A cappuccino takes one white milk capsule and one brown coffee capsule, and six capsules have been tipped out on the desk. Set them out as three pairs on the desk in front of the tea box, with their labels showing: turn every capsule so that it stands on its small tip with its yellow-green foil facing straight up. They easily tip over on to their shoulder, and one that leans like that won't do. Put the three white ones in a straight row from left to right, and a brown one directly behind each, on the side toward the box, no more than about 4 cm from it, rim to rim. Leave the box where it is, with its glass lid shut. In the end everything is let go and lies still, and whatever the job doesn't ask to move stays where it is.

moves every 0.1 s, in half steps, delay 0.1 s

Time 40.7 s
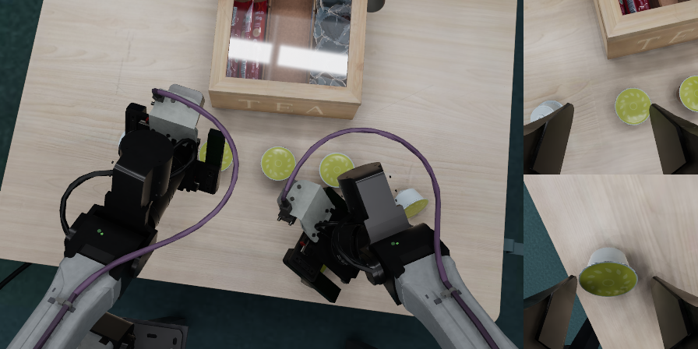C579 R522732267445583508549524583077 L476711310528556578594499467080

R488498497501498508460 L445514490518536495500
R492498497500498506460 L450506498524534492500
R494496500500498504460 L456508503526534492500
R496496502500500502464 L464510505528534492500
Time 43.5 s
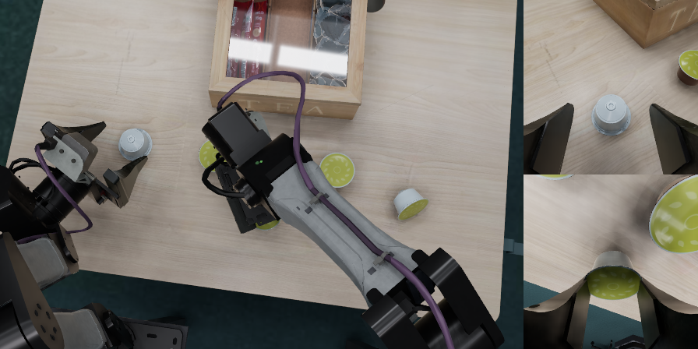C579 R504729283491599507593505537047 L451720312560518578579500439080

R524506504503502486490
R524506504503502486490
R522506504501502486490
R518506501499502488490
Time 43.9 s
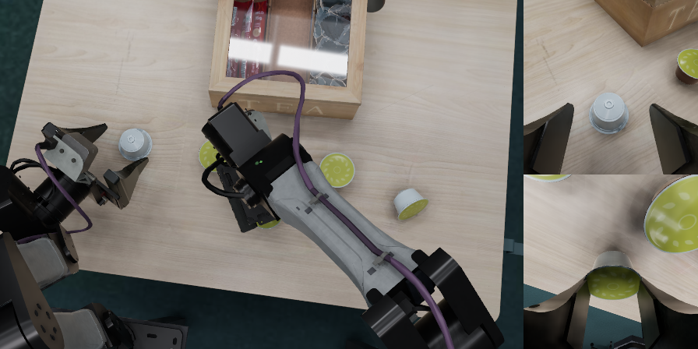C579 R505729283494599509593503537047 L451721311561519577579498439080

R514504497499500492490 L498496502
R508496497 L498496502
R504494498 L498496504
R502494498 L498494504
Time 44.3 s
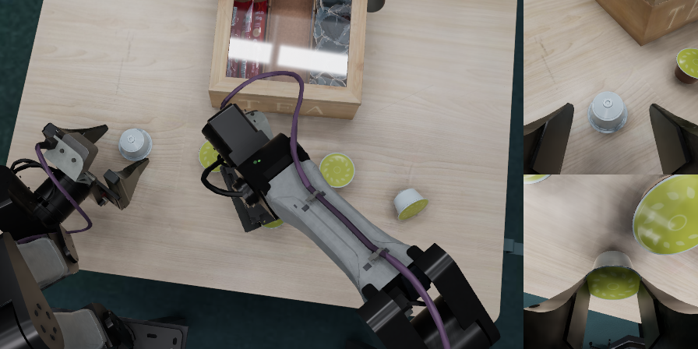C579 R507731283498600509593499536047 L451721311561519577579497439080

R500494498 L498494504
R498494500 L498494504
R498494500 L498496504
R498494502 L498496504
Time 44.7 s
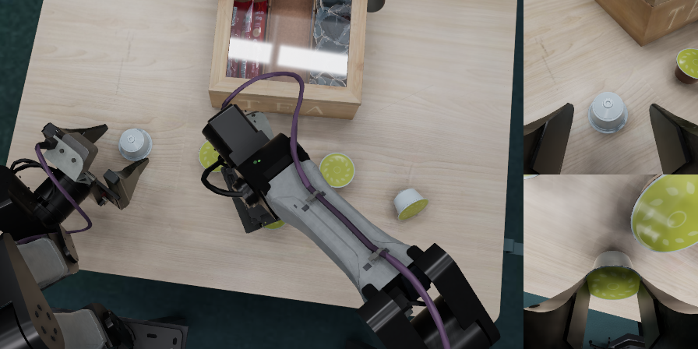C579 R508731283499600508593498536047 L451721311561519577579498439080

R498494502 L498496502
R496496502 L498498502
R498496502 L498498502
R498496502
R498496502
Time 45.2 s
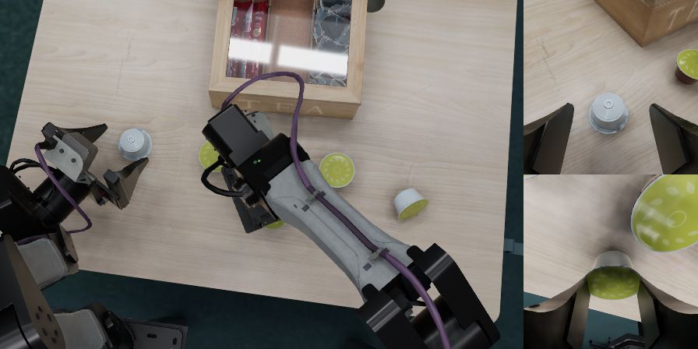C579 R508731283499600508593498536047 L451721311561519577579498439080

R498496502500500502534 L499504510504498502500
R498498502500500502534 L501510516506498504500
R496498502500500502529 L503520520506498504500
L505528520
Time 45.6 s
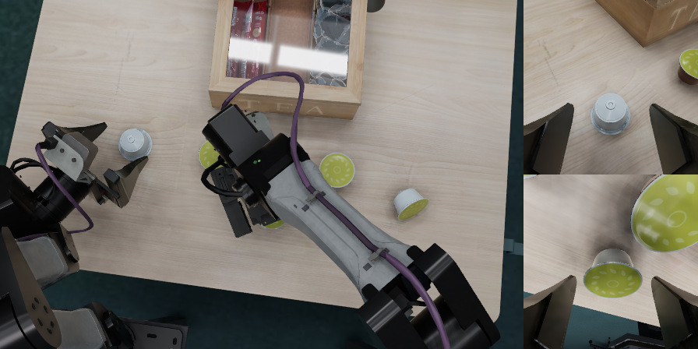C579 R508731283499600508593498536079 L451722312560518578579499439080

R500486500 L503526520504498502500
R502472498500500500500 L501522520504496502500
R510450497 L501518520504498502500
R518430499504498502500 L505520516
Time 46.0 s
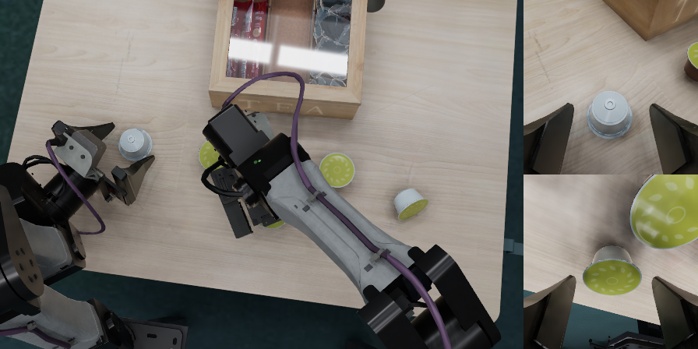C579 R508729283499600508593498536080 L453727314561519577579498438080

R536436503513494509500 L503514512
R554450504519490513500 L501508508
R574470501523488514500 L498500506
R574488503527484516500 L498502504
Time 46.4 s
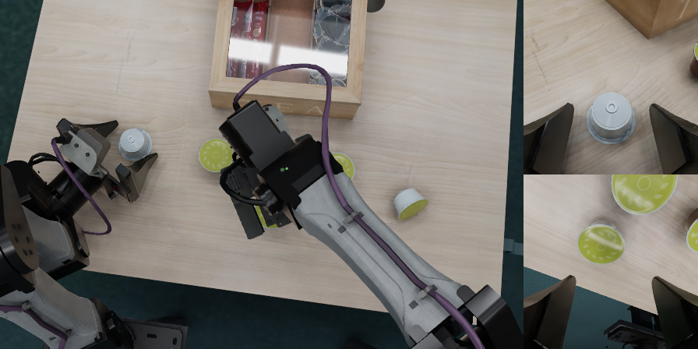C579 R514718282494599515593500538080 L453729315561518577578499438080

R569492507531482520500 L500504502
R563488512536480524500 L500506500
R563484512536478526500 L500506500498498500460
R561484514538476527500 L500504500498498500460
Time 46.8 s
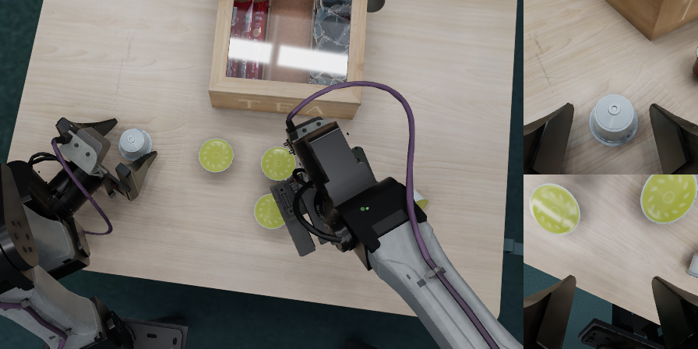C579 R529716279487595527591501541080 L453729316561518578579500439073

R559486514538474527500 L502502498498498500460
R557488514540472527500 L500502498498500498468
R555488516542470527500 L502490496498500498470
R553488518544468527500 L502480494496500498471
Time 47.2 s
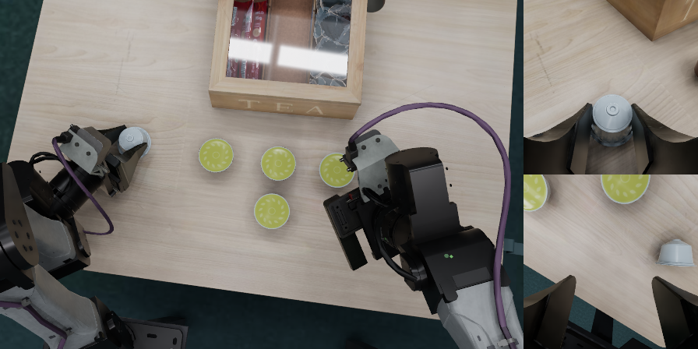C579 R543713278474588541589505546080 L453729316560518578579500439040

R552494524546468525500 L501476492486496495471
R552498528548470525500 L501476492477492494471
R542504529550470525500 L503492486459488489490
R534504530552470522500 L503508482447486486490
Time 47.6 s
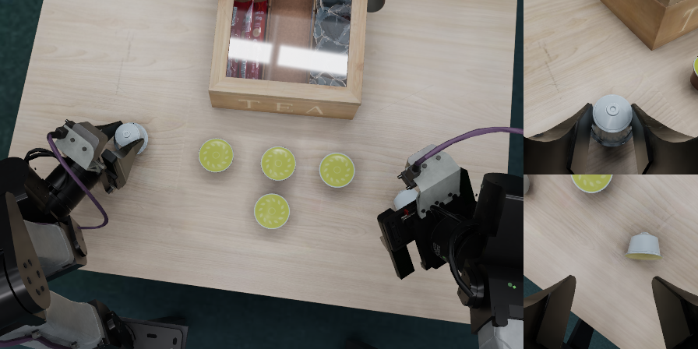C579 R556713279464577553587507549080 L453723316558519579581499441039

R518500531554470522500 L500516478437484484490
R510498531554472522500 L502522470431482485490
R504502528550474523500 L502518468429482489490
R502504522548476521500 L502510466429482491490
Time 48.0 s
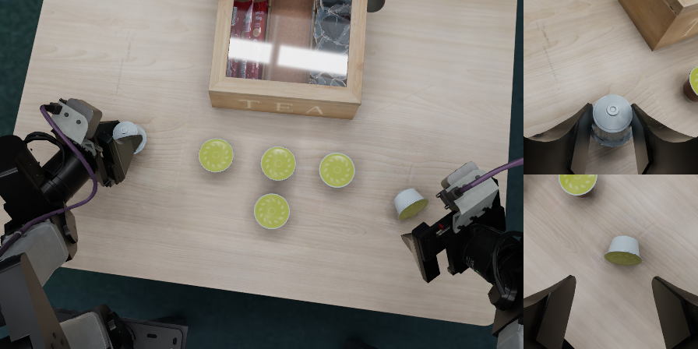C579 R562715280453561564583506555080 L452722316554535577584484449039

R499502520543478519500 L500500468431484495490
R499500518541480517500 L498494468432484499490
R499502516539482517500 L496492470434486503490
R499504512537484517500 L492490471436486505490
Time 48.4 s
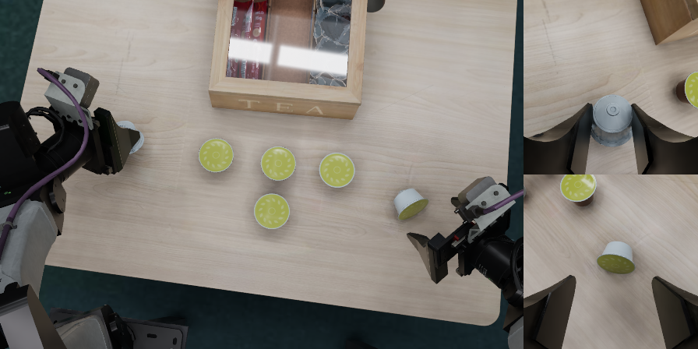C579 R564717282445548569580505560080 L451720317548555568588471461039

R497506510531488516500 L488500471436488507490
R495506510527488514500 L486516467432488507490
R491502509523490510500 L487528463428490507490
R490498507519492509500 L489526461430492509490
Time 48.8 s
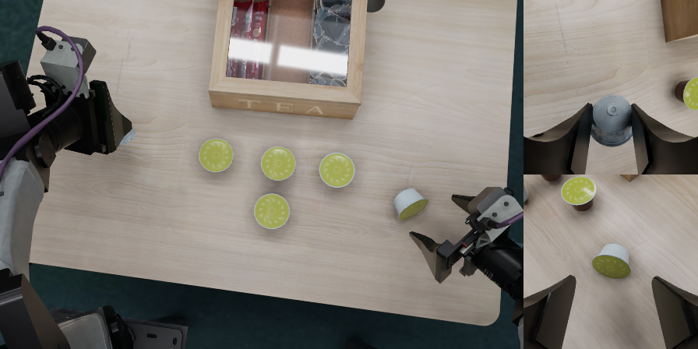C579 R565719283440538571577504563080 L448718319541573555591468474039

R492496505517494507500 L489518461433494513490
R492498505513496507500 L489514459433494515490
R492500503511498507500 L487510459433496517490
R492500501509498507500 L487510457433498519490
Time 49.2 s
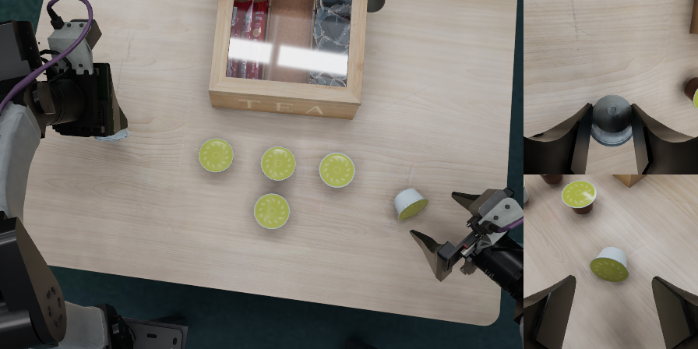C579 R565719283439535571576501565080 L446722320533588535594470485039

R492500501505498508500 L489508453433500521490
R496498502504498506500 L488506449431500521490
L488504447431502523490
L488502445432504525490
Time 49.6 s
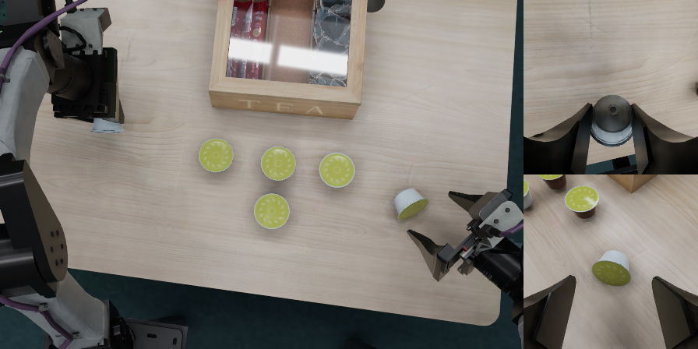C579 R564719283437531572575502566080 L444724322523596512597478491039

L490500441432506525490
L492494438432508527490
L490490439432510527490
L490488439430510529490
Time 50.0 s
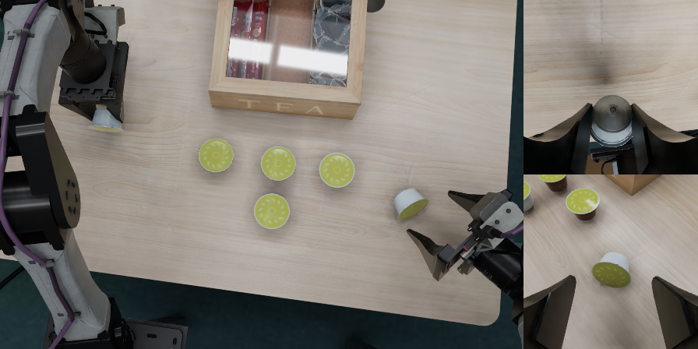C579 R564718284437530572575502566080 L443728323511599489599488491039

L492486440438510525490
L492484442443510522490
L492480444453506515490
L492480450463504513490
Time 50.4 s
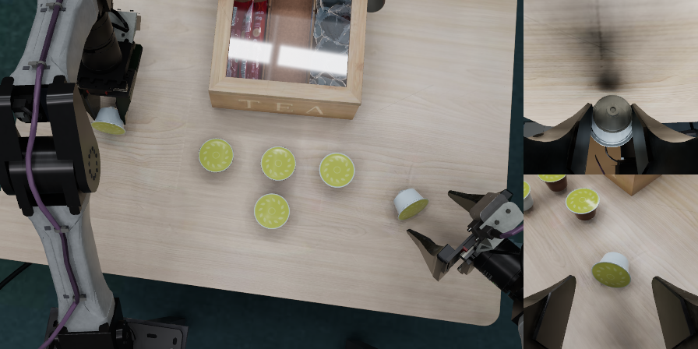C579 R564718284437530572575501566080 L443731323499596472599498487039

L492482450469502508490
L494486450470502506490
L497490452472502504490
L497494454474502502490
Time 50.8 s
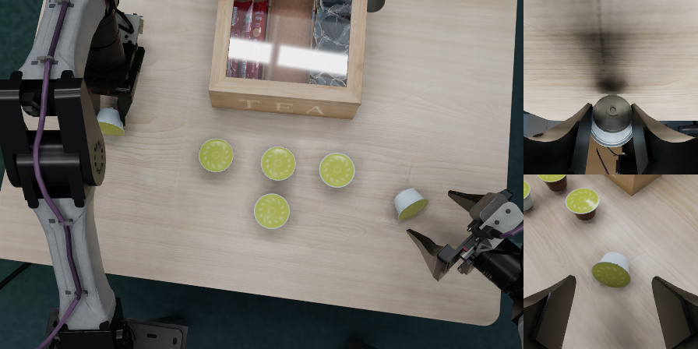C579 R564718284437530572575501566080 L443732322495595468599501487039

L497490454474502502490
L497488454476502502490
L497488454476502502490
L497488454476502502490
L497488454476502502490
L497488454476502502490
L497488456476500502490
